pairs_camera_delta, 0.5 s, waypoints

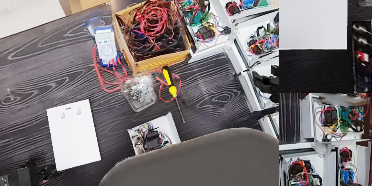R 352 -56 753, -19 -44 88, 96 -28 7, 49. L -260 250 860, 74 -3 67, 25 94 -23, 2. Camera 939, 0 -24 -97

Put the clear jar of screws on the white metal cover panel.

R: position x=+0 y=-1 z=+0 rotation rx=+0.0 ry=+0.1 rz=+0.1 grip=+1 | L: position x=-1 y=+3 z=+5 rotation rx=-0.3 ry=-0.2 rz=-0.2 grip=+24
